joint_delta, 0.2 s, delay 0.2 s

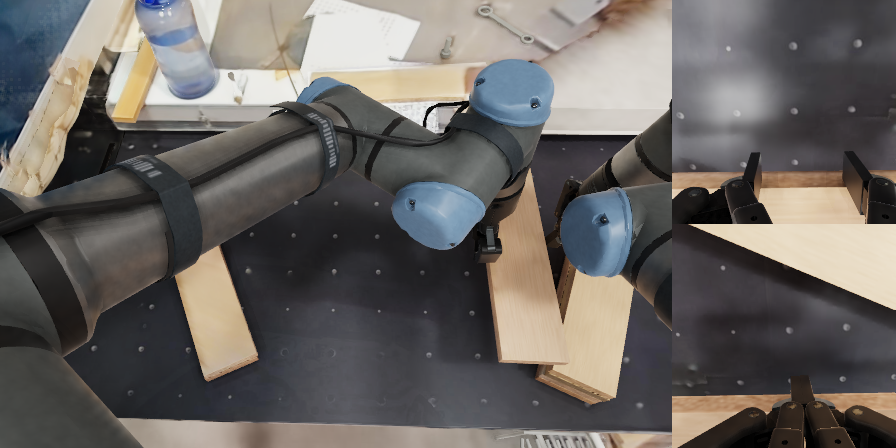R joints -80 -79 -127 -61 100 100, 390 -316 151, 0 17 -99, -100 1 0, 0. L joints -127 -108 -97 -59 83 -127, 394 -201 147, 0 -15 -99, 100 -2 0, 57. Camera 73 1 752, 49 3 -87, 4 -100 -2

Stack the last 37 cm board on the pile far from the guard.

R370529488487505490499 L437409645443489564501
